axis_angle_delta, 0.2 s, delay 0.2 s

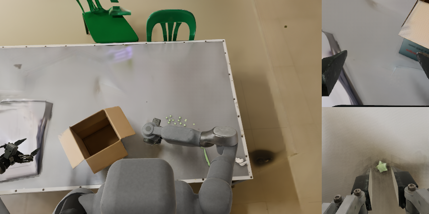R 379 -14 22, 8 -2 -100, -28 -96 0, 27. L 305 582 274, 71 -38 -59, -49 -87 -3, 88. Camera -1 -36 1453, 39 -1 -92, 0 -100 1

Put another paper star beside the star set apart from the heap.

right position: 5.6 -3.4 2.2; rotation: -0.16 -0.13 -0.98 1.0; gripper: 2.9
